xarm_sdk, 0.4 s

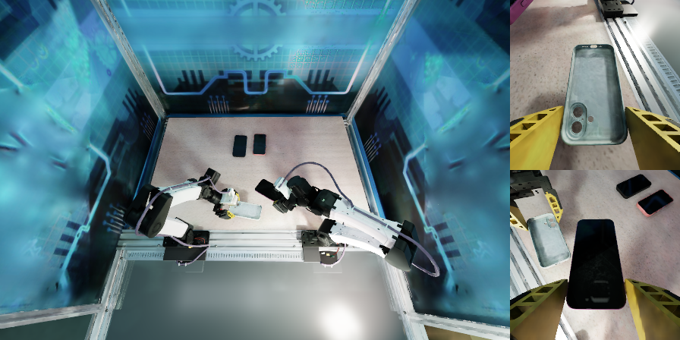R 157 -113 131, 41 49 -77, 81 -59 6, 71. L 135 95 49, -20 -74 -65, -98 21 6, 74. Camera -191 -5 972, 50 1 -87, 0 -100 -1
right.set_servo_cartesian([157.3, -113.0, 130.5, 175.5, -39.5, 56.7])
right.set_gripper_position(650)
left.set_servo_cartesian([135.0, 95.0, 48.6, 174.4, -49.4, -97.7])
left.set_gripper_position(676)

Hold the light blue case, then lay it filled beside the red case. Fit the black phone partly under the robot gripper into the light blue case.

right.set_servo_cartesian([111.8, -104.2, 142.6, 178.9, -38.7, 59.5])
right.set_gripper_position(270)
left.set_servo_cartesian([135.9, 92.8, 41.1, 179.7, -50.6, -109.9])
left.set_gripper_position(299)
